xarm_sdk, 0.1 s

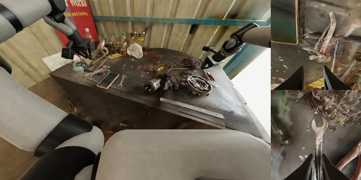R 589 -433 68, 36 14 -92, 34 -94 -1, 12. L 538 334 170, 29 -6 -95, 19 98 0, 25. Base. Camera 64 59 373, 70 0 -71, 0 -100 0
right.set_servo_cartesian([588.6, -433.0, 67.5, -179.6, -22.9, 20.0])
right.set_gripper_position(111)
left.set_servo_cartesian([537.6, 334.2, 170.1, -179.8, 17.4, 169.0])
left.set_gripper_position(232)
base.move(0.0, 0.0, 0.0)

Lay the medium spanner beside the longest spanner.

right.set_servo_cartesian([585.4, -397.4, 105.0, -180.4, -22.6, 28.6])
right.set_gripper_position(0)
left.set_servo_cartesian([537.6, 334.2, 170.1, -179.7, 17.3, 169.0])
left.set_gripper_position(244)
